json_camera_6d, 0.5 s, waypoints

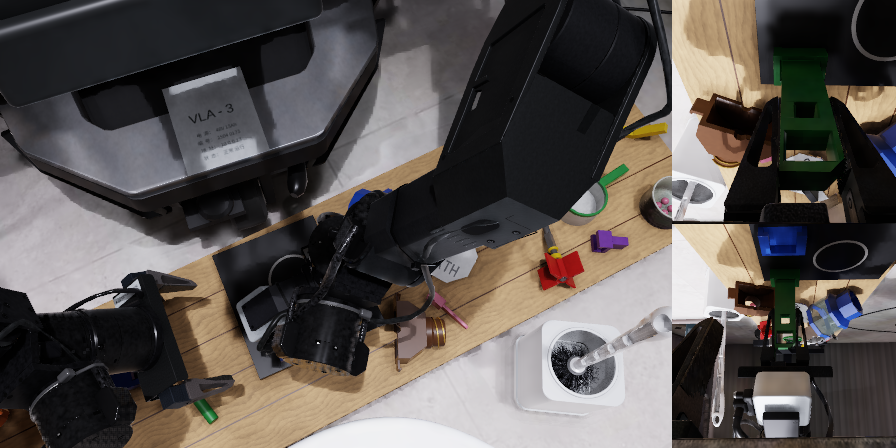R -135 108 647, 57 6 82, -40 -85 34, 100. L 5 88 712, 0 35 94, -41 -85 32, 26. Camera 912, 0 -35 -94
{"right": {"position": [-0.135, 0.108, 0.647], "rotation": [-0.719, 0.524, 0.457, -0.403, -0.849, 0.340], "gripper": 0.100}, "left": {"position": [0.005, 0.088, 0.712], "rotation": [-0.912, 0.383, -0.149, -0.411, -0.854, 0.320], "gripper": 0.026}}

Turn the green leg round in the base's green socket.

{"right": {"position": [-0.135, 0.108, 0.647], "rotation": [-0.719, 0.524, 0.457, -0.404, -0.849, 0.340], "gripper": 0.101}, "left": {"position": [0.004, 0.091, 0.721], "rotation": [-0.913, 0.380, -0.148, -0.408, -0.856, 0.319], "gripper": 0.000}}
